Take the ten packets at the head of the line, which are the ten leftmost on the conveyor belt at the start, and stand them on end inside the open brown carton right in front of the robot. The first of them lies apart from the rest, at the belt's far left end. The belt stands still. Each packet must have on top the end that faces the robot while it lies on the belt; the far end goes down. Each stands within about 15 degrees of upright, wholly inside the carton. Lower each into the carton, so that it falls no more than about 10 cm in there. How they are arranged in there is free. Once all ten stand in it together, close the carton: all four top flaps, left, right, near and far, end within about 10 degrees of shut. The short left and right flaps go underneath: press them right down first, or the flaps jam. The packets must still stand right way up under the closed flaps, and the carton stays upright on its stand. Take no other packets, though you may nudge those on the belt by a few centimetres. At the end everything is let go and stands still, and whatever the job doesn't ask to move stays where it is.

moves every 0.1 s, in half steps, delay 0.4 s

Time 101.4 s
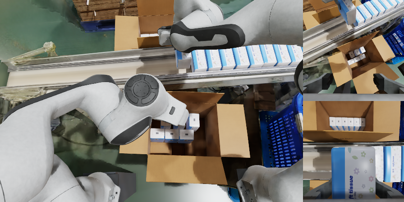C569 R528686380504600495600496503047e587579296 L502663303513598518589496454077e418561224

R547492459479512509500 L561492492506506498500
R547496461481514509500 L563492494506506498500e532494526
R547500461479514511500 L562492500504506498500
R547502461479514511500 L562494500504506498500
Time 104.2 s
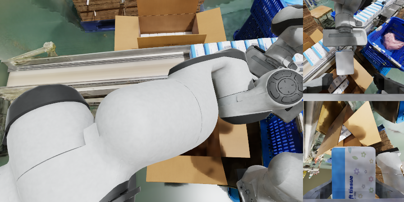C569 R592684331440545435575503433048e617571285 L584658313530591530570500429077e471567254

R517500491494506502500 L508516507
R511498489494504504500 L508512507
R509500491494502504500 L506510506
R513500493496504502500 L504512506
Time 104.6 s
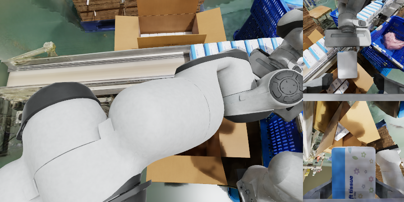C569 R595684329437541434573502431048e619572286 L586661314530591530570501428077e474569256

R510500495 L504508504
R504498496 L502502502
R498498496
hold
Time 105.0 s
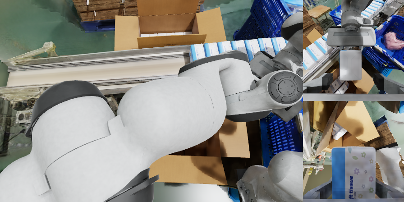C569 R598685327434537435570500429048e621573286 L588664316530591530570501428077e476571257

hold
hold
hold
hold
hold
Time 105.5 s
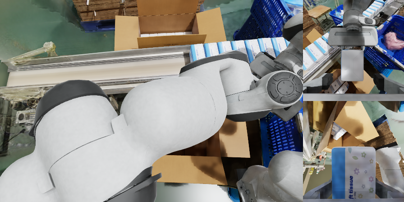C569 R599685326433537435570500428048e621573286 L588665316530591530570501428077e477571258

hold
hold
L504514504
L507528509
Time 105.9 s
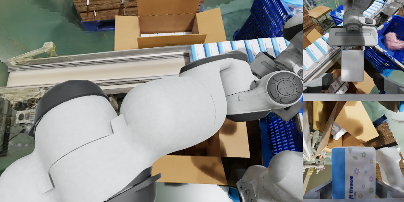C569 R599684326434537435570500428048e621573286 L588665316530590530570501428077e477571258

L513540513
L515538513
L513532511
L511532511
L507520509500500500467
L506508504500500498467
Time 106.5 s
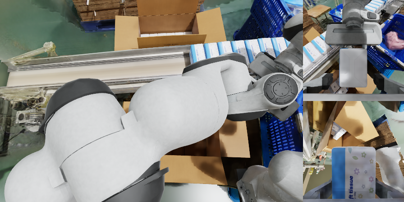C569 R599684326434537435570500428048e621573286 L589670317530590530570501428077e480574260

L502496500500500500481
L502498500
hold
hold
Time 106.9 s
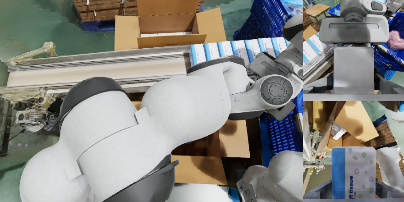C569 R599684326433537435570500428048e621573286 L591676319530590530570500428046e483577262

R500500502498500502531
R502500502498500500531
R502500502500500500521 L500500500500500500507
L500502500
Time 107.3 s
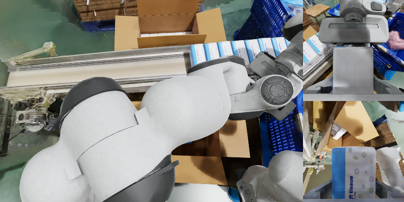C569 R599684326433537435570500428048e621573286 L591676319530590530570501428047e483577262

R517490519
R534480534
R527476550502498498500 L482516493498510504500
R505484550506494498500 L463532485495522510500
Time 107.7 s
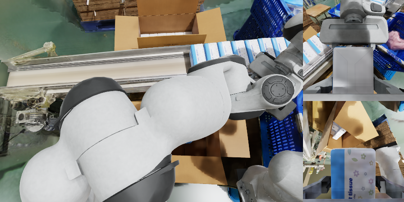C569 R599684326434536435570500429080e622573286 L591675319530590530570501428048e483577262

R467496544515486493500 L447540480493528512500
R453500539521484489500 L449534483495528510500
R448502533525484488500 L453532479495526512500
R450502529525484490500 L455534479493526512500
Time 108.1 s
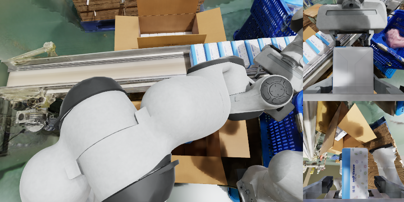C569 R603681335435539435571501430078e622574287 L587679318529592527564502423048e482576263

R452504529525484490500 L453534481493526512500
R450506531525484490500 L451534483495526512500
R450502531525484488500 L451534479495526512500
R452502529525484488500 L455532479493526512500
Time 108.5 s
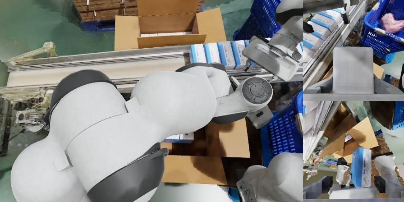C569 R594681341445553435579506438078e617573288 L579686314526595519549504413048e479575265

R452504529525484488500 L453532483493526512500
R452504531525484490500 L451532483495528512500
R450504531525484490500 L453534479495528512500
R450504531525484490500 L453536479495526512500
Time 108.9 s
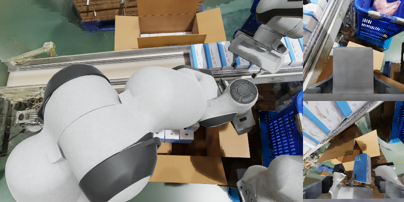C569 R582682349460570441587510452078e610571286 L568695310519598510528504404048e476575268

R450506531525484488500 L455536483495526512500
R452508533525486488500 L453536483495526512500
R452508533523486489500 L473518490497514508500
R452508533523484489500 L492502497
